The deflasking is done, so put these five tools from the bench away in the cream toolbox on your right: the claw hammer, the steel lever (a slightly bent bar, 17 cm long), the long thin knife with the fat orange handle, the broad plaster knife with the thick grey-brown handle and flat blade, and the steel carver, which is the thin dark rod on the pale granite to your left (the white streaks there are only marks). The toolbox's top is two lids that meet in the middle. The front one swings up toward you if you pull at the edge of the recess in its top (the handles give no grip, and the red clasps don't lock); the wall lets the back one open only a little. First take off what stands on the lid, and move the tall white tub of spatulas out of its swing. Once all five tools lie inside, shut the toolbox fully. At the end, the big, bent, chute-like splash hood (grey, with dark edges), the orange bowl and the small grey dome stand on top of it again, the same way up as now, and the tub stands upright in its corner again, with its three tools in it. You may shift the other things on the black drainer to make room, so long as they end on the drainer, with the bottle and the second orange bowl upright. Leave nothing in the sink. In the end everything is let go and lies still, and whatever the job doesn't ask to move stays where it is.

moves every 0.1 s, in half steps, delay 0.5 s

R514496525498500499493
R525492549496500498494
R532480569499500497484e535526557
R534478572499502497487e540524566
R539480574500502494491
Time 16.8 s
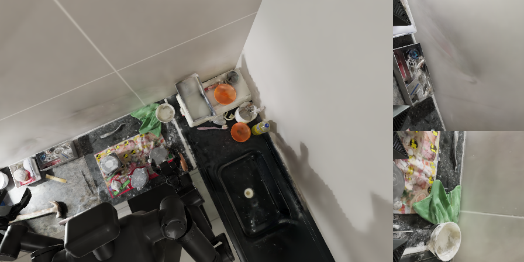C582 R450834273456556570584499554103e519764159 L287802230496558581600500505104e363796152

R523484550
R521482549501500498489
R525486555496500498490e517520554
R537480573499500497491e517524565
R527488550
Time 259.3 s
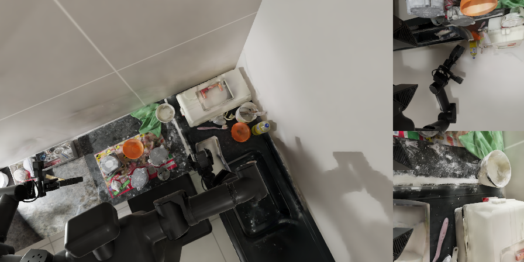C582 R499844271475577558593503536081e549721236 L357809235599502517504400492054e306752168

R449516449506492502500
R449516449506492502506
R449516449506494500505
R449514449506494500500
R447514449506492502506
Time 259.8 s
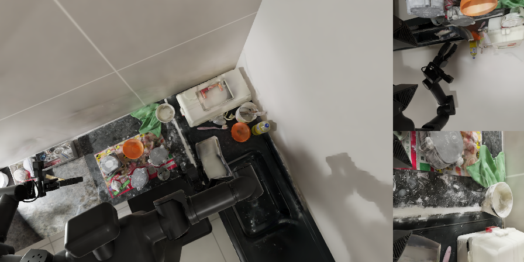C582 R484847259468573561590503544087e549734235 L357809235599502517504400492054e306752168

R455514456506492502500e492544471
R463512463504494502500e492536471
R473510470502498501500
R483506482
R486504488503498499500
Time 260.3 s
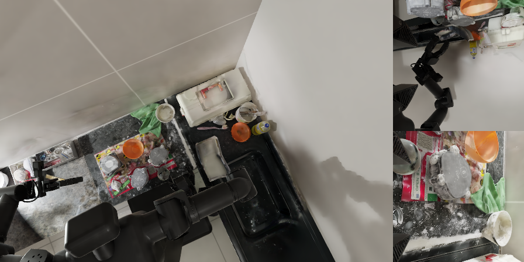C582 R471850246462568562586502550093e546748232 L357809235599502517504400492054e306752168

R486504488504498500500
R486504488
R491504490502500501500
R491504490
R493504491503498499500
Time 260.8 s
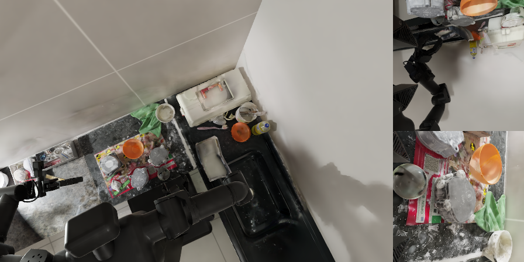C582 R463852239458566562584502555097e544756227 L357809235599502517504400492054e306752168

R491504490
R495504491
R498502495
hold
hold
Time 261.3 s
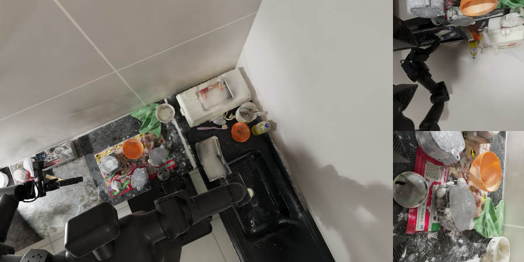C582 R459853236457565563583501556097e543759226 L357809235599502517504400492054e306752168

hold
hold
hold
R490524498
R482548497
R473554513
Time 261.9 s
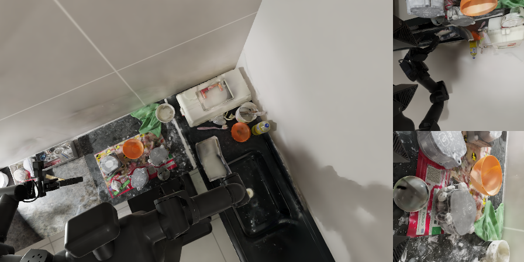C582 R458853234457564563583500556097e542761225 L357809235599502517504400492054e306752168

R471544529
R472532536
R479522526
R482518523
R485516522
R487512523
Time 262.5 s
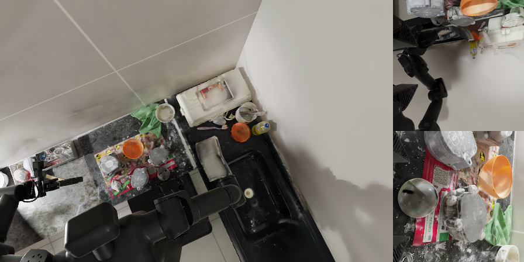C582 R455862234457565563583500556097e538766223 L357809235599502517504400492054e306752168

R488510519
R489510517
R490508515
R490508515
R488508514
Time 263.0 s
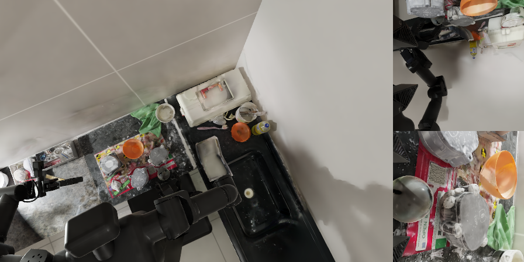C582 R451868239457565563583500556097e535771223 L357809235599502517504400492054e306752168

R490504513
R494500509501498503460
R495500507499498502460
R498500506500500500460
R496498505500500500460e503500493
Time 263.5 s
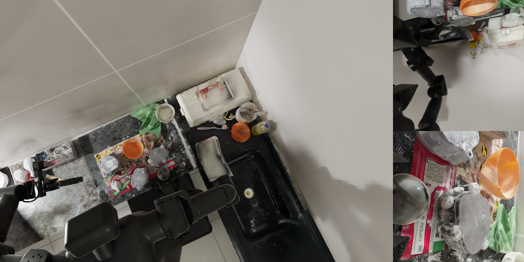C582 R450870242457565563583500556097e534772224 L357809235599502517504400492054e306752168

R496498505502500501460
R498498499499500502460
R498500499499500502460
hold
hold
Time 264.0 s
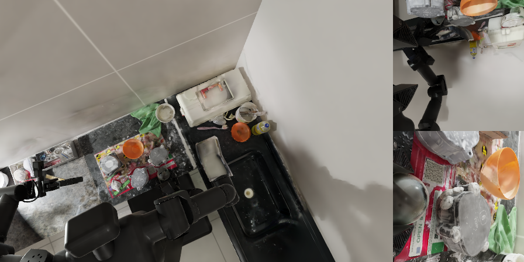C582 R449871243457565563582500557073e533772224 L357809235599502517504400492054e306752168

hold
hold
hold
R500470500
R500442500
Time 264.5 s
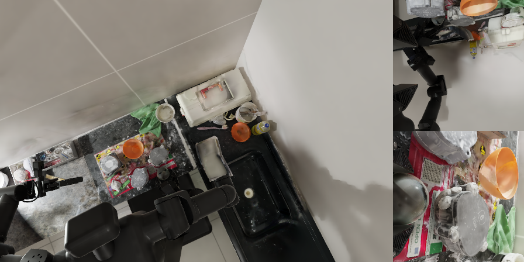C582 R449871243456564563583501556073e533772223 L357809235599502517504400492054e306752168

R503420503
R502414505
R514428523500504500490
R524446538500508500490
R537464552501512498490
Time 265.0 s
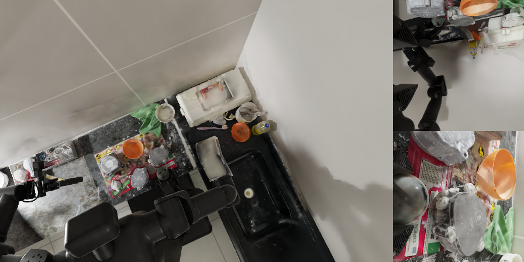C582 R449867243456564563582500557073e535770224 L357809235599502517504400492054e306752168

R541468560502512501490
R544470563502512501490
R525482540502508501490
R523482539502508501490
R534480550500510500490
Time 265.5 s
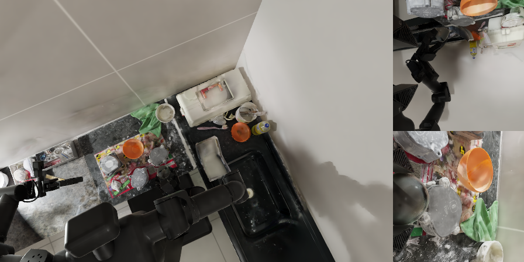C582 R452851247458565564584501554073e542759229 L357809235599502517504400492054e306752168

R541474564502512501490
R524480542502508501490
R525480540502508501490
R534478550501510503490
R541474564502512501490
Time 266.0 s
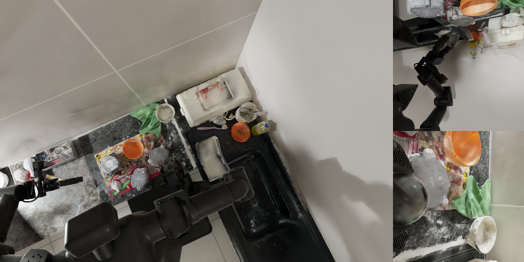C582 R461847259464565567588500547073e545751232 L357809235599502517504400492054e306752168

R526482543502508501490
R524478542502506501490
R534478550500510500490
R541472564502512501490
R522480541502508501490
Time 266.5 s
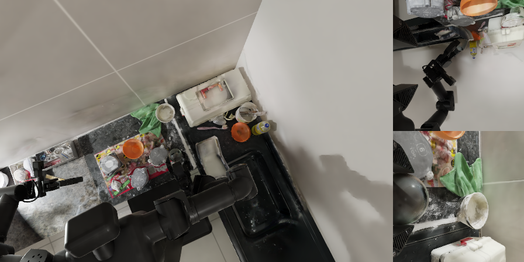C582 R471842271470565570592500539073e547742235 L357809235599502517504400492054e306752168

R526482543503508499490
R535480551502510501490
R543474565502512501490
R530482544502508501490
R525482545502506501490
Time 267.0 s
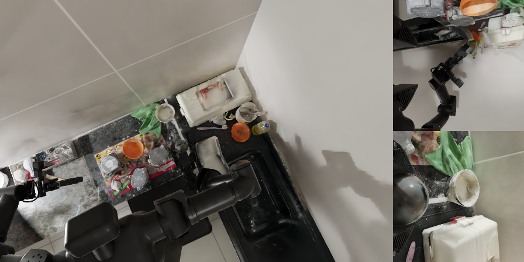C582 R479838282476565572595500531073e548734237 L357809235599502517504400492054e306752168

R537488554500510500490
R546482568503512499490
R529484546504508500490
R530488544504508500490
R539492553502510501490
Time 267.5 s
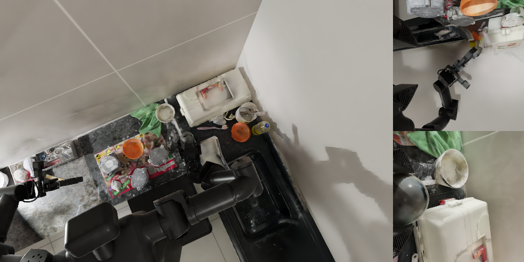C582 R487835292481565574597501524073e548728239 L357809235599502517504400492054e306752168

R547488566503512499490
R531488547503508499490
R528490548503508499490e495492511
R538494554500510500490e495492511
R547496560501512498490
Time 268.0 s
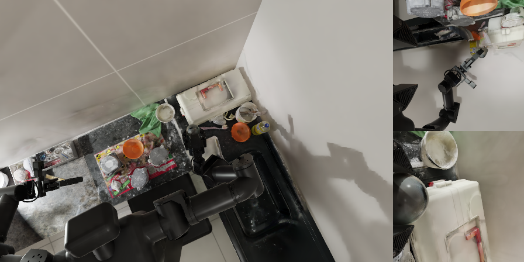C582 R496833304488565575599501516073e548724239 L357809235599502517504400492054e306752168

R532498539501508498490
R527492545502508501490
R538494554502510501490
R546490568504512500490
R529492546502508501490
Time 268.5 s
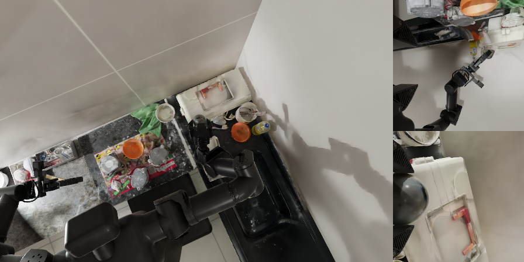C582 R505832317495565576600501507073e547722241 L357809235599502517504400492054e306752168

R527492545502508501490
R538492554502512501490
R547490566503514499490
R528490548503508499490
R526490547504508502490
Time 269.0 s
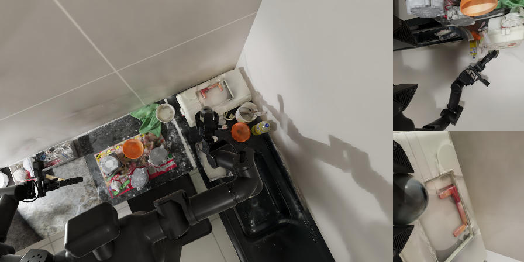C582 R514832328501565576600500499073e547723241 L357809235599502517504400492054e306752168

R537494554502510501490
R547490566502514501490
R530488549502510501490
R528488548504508502490
R538492554502510501490
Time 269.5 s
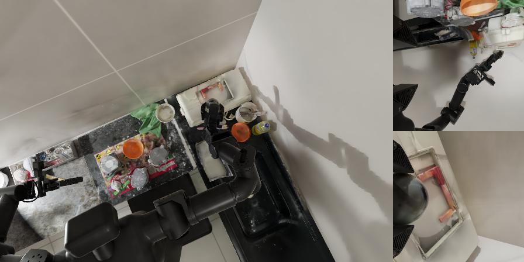C582 R523832339507565576600500490073e547726242 L357809235599502517504400492054e306752168

R547490566502514501490
R528486548504510502490
R528488548504510502490
R538492554502510501490
R546486568504512502490
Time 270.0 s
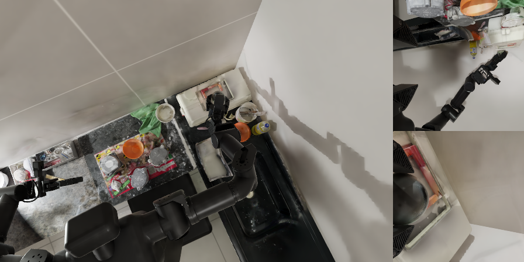C582 R532832350514565575598500482073e545732243 L357809235599502517504400492054e306752168

R530486549504510502490
R528488548504510502490e477538514
R537492554502510501490
R544490557502514501490
R525488540502510501490
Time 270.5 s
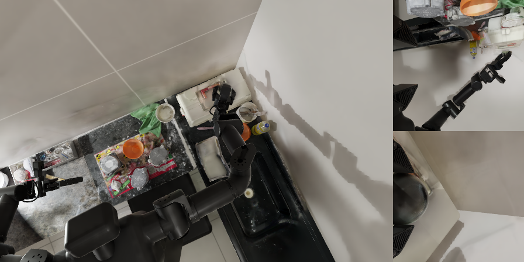C582 R541832363520565573596499474073e542740246 L357809235599502517504400492054e306752168

R514494536503506503490
R518508531502506501490
R519512527502506501490
R508504518
R504504510
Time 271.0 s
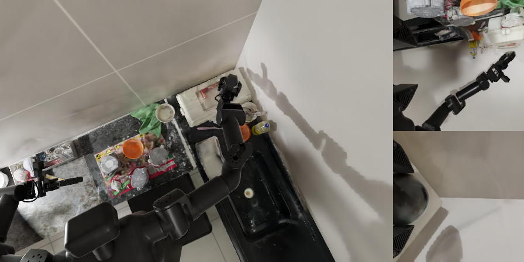C582 R550832374527565571594499466073e535749251 L357809235599502517504400492054e306752168

R501510507
R500514504
R502510505
R502508505
R502510505
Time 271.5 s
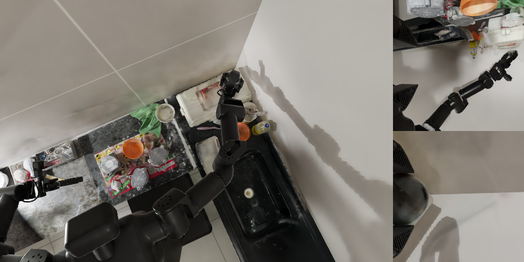C582 R553834379529565571593500463073e527753257 L357809235599502517504400492054e306752168

R502510505
R500504504
R500496504
R499496502
R499496502
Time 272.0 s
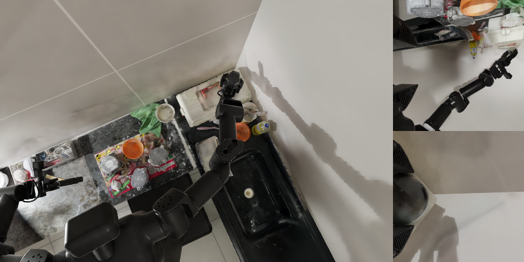C582 R554838380528565571593500463073e524755258 L357809235599502517504400492054e306752168

R501496503
R501496503
R501496503
hold
hold
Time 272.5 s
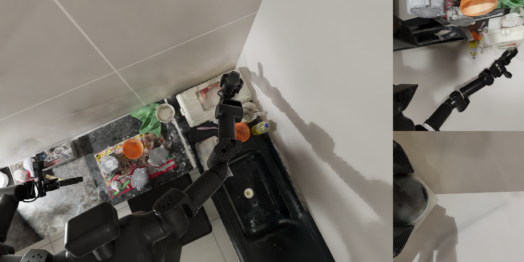C582 R554839380528565571593500463073e522756259 L357809235599502517504400492054e306752168

hold
R502500501500502500527
R502500501500502500527
R501500498500502500525
R499502497500500500512
R499504497
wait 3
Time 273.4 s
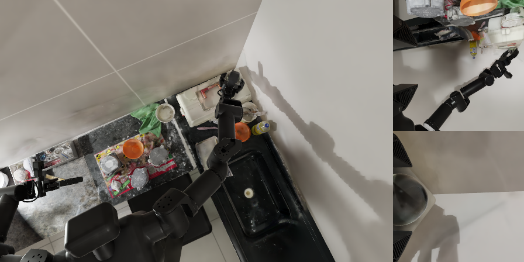C582 R554838380529564571592500462092e523756259 L357809235599502517504400492054e306752168

R492478484
R486456466
R479444451
R468448440497496497500
R453470440495488496495
R447490444494484493500
R454504453493488495500
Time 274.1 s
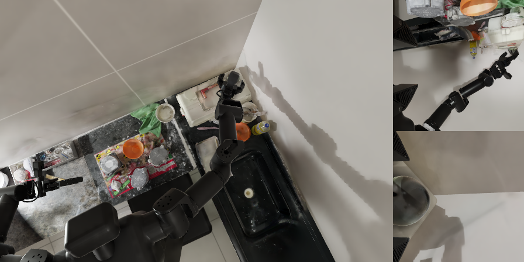C582 R553835378529564571592501461100e527754256 L357809235599502517504400492054e306752168

R453508455493488495493
R448508453493486495495
R441510448491486494500
R464508466493492495500
R462506467495490496495
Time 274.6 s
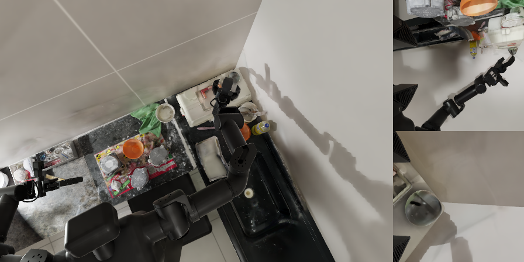C582 R543826366525565572595498468096e541741247 L357809235599502517504400492054e306752168

R453504457495486496495
R441508448493484495500
R465508464495490496500
R462506467495490496494
R454504460493488495495
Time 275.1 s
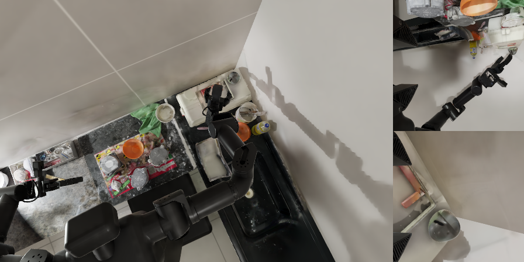C582 R531827357520567571597494478091e544734245 L357809235599502517504400492054e306752168

R440508450493484495495
R464506466495490496500
R462506465495490496494
R454504460496488494495
R440508450493484495500
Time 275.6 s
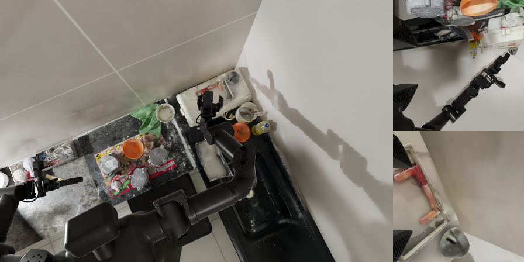C582 R519827348515569571599490489084e545730244 L357809235599502517504400492054e306752168

R462508465494490498500
R464504466495490496495
R454504458496488494495
R440506450493484495500
R460508466494490498500
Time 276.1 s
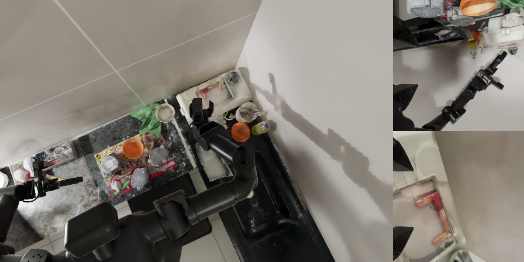C582 R507828339509571570599486501077e546728244 L357809235599502517504400492054e306752168

R461504469496490498495
R450502463497488497500
R439506454495486496500
R458502470497490497500
R457500472497490497500
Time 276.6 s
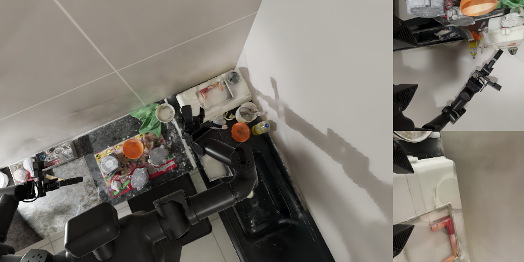C582 R495830329504574567598483513072e546728244 L357809235599502517504400492054e306752168

R449500466495488496500
R436502457494484498500
R458498476499490497500
R457500472499490497494e496534494
R448502464497486497494
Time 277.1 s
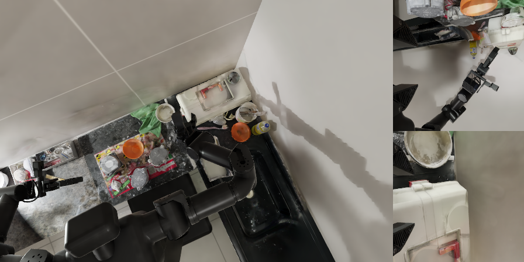C582 R484831320500576564595481523068e545731244 L357809235599502517504400492054e306752168

R440510450493486497495
R461504469496492498500
R457498474498490499500
R450502465498486495500
R436504455495484496500
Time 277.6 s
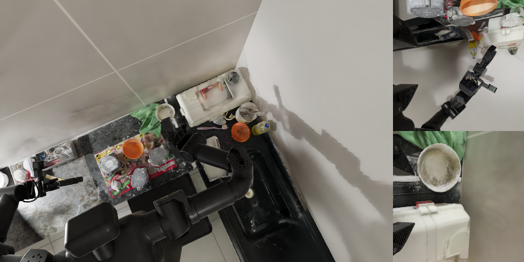C582 R472832312495579562591479534066e544738244 L357809235599502517504400492054e306752168

R455500473498490499500
R457500474498490499493
R450504465495488496493
R436504455495484496495
R455498473498490499500
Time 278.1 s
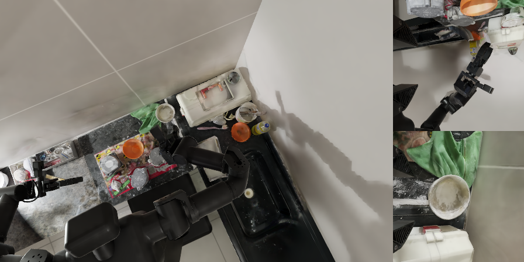C582 R460835302491582557586477545063e541747243 L357809235599502517504400492054e306752168

R457500472498490499500
R450502465497486497500
R437506453495484496500e454554503
R459502473497490497500e467538502
R457502472496490498493
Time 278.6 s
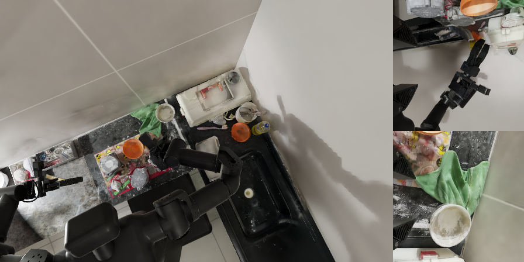C582 R448836293488584553580477555057e535758244 L357809235599502517504400492054e306752168

R452502470497488497493
R438506456495484496495
R459502473497490497500
R459502473497490497500
R453504468497488497500
